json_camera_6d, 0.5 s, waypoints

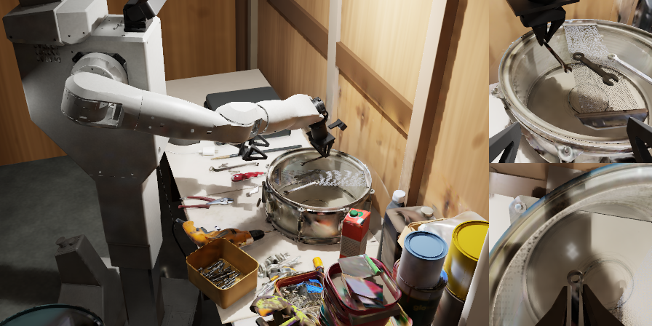R 300 -34 2158, 27 74 61, 42 48 -77, 13. L 76 -46 2115, 93 37 9, -13 55 -83, 89. Camera 1383, 0 -83 -56
{"right": {"position": [0.300, -0.034, 2.158], "rotation": [0.867, -0.465, 0.180, 0.419, 0.483, -0.769], "gripper": 0.013}, "left": {"position": [0.076, -0.046, 2.115], "rotation": [0.356, -0.753, -0.553, -0.132, 0.545, -0.828], "gripper": 0.089}}

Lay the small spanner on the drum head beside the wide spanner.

{"right": {"position": [0.298, -0.031, 2.165], "rotation": [0.864, -0.470, 0.180, 0.422, 0.480, -0.769], "gripper": 0.000}, "left": {"position": [0.077, -0.045, 2.113], "rotation": [0.356, -0.753, -0.553, -0.132, 0.545, -0.828], "gripper": 0.089}}
